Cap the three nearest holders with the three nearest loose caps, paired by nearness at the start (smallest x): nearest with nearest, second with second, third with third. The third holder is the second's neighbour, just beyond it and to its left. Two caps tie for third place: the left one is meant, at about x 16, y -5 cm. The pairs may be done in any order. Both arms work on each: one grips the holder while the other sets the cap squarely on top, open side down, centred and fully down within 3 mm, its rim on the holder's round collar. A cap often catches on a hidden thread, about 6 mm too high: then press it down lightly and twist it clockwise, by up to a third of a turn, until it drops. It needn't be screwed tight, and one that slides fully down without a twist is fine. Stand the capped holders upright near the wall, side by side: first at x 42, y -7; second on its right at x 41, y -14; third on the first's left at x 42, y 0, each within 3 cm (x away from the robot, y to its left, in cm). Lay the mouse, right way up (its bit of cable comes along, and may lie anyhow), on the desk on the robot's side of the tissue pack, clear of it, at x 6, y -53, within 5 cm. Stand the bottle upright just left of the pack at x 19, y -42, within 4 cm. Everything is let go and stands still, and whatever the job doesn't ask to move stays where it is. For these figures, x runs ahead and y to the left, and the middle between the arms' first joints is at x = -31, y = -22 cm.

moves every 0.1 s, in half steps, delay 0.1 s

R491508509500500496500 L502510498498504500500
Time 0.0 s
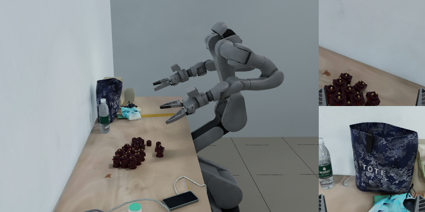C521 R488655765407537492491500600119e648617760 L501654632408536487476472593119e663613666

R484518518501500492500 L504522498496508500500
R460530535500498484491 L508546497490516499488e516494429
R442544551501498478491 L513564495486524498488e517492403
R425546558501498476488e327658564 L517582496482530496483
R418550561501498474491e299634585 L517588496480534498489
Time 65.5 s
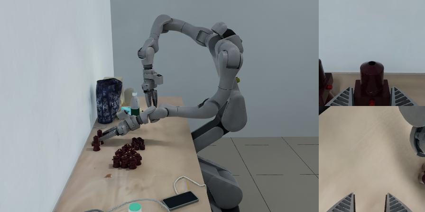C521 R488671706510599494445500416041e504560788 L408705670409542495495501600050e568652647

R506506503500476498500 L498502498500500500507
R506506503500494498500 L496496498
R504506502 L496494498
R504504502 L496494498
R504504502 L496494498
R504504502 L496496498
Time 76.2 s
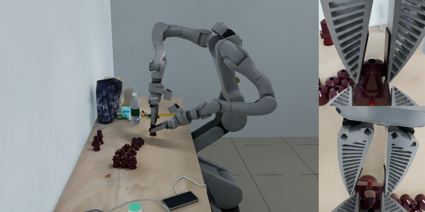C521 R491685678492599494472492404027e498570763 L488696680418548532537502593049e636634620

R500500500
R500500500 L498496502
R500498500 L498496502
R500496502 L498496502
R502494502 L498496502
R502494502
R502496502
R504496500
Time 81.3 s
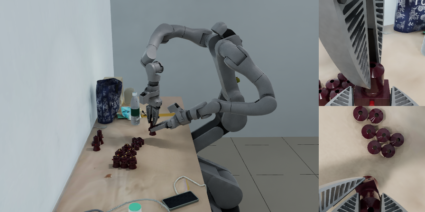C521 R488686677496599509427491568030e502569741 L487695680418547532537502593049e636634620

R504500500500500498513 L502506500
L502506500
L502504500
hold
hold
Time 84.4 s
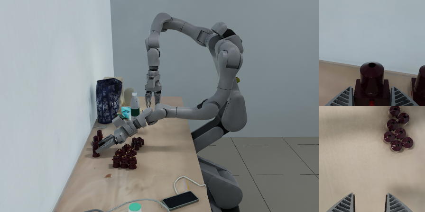C521 R489672696499599488401500514041e501556776 L409705631415548477474502597050e568651641

L500500496500500500507
L500500496
hold
L500498496
L500498496
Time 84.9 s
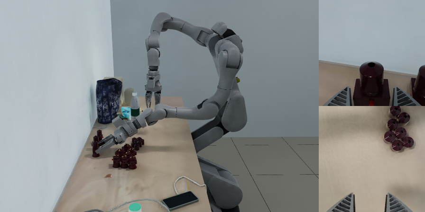C521 R489672696499599488401500514041e501556776 L409705631415548477474502597056e569651641

hold
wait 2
R500500500500500500510 L510494501
R502500500500500500510 L522488505
R502500500500500500519 L543478511
R500500500500500500516 L561468515
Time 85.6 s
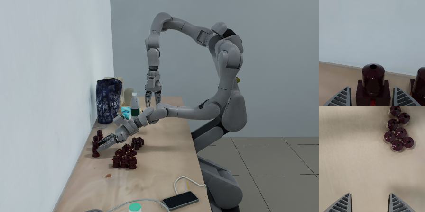C521 R489672696499599488401501514057e501555776 L413702631415547476474502597056e573653642

R500500500500500500521 L568456522500500500519
R500500500500500500515 L570446524500500500519
R500500500500500500521 L566440524502500498529
R500500500500500500516 L560438523502500498522
R500500500500500500517 L542456519502500500517
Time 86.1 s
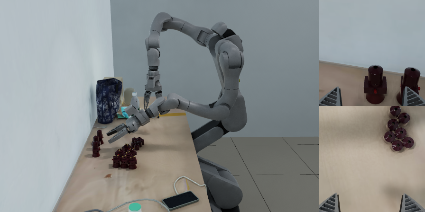C521 R489672696499599488401501514089e502555776 L429686635415547476474502596091e585655644

R500500500500500500511e502488498 L526474515500502500509
R500500500500500500506e502488498 L513490512500502498505
L505498507
L502500504
L500500504
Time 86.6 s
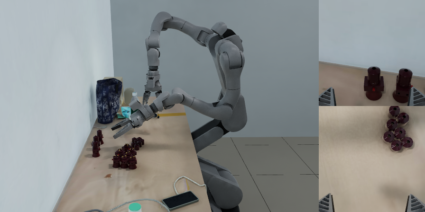C521 R489672696499599488401500514099e502554776 L433683637415548477474502597098e588655645

L500500504
L500500504
L500500504
L500500504
L500500504
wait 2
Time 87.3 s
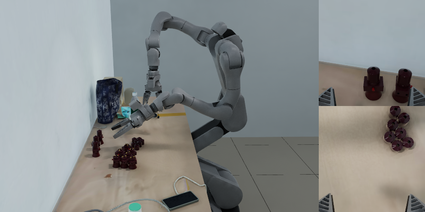C521 R489672696499599488401501514099e502554775 L433683637415548477474502597098e588655645

hold
hold
hold
hold
hold
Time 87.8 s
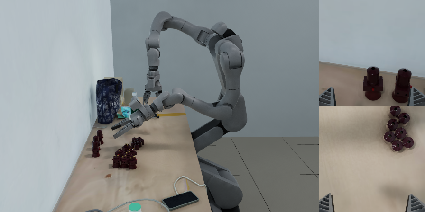C521 R489672696499599488401501514099e502554775 L433683637415548477474502597098e588655645

hold
hold
hold
hold
hold
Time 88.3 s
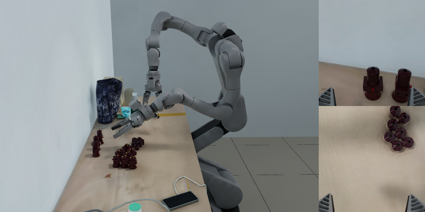C521 R489672696499599488401501514099e502554775 L433683637415548477474502597098e588655645

done
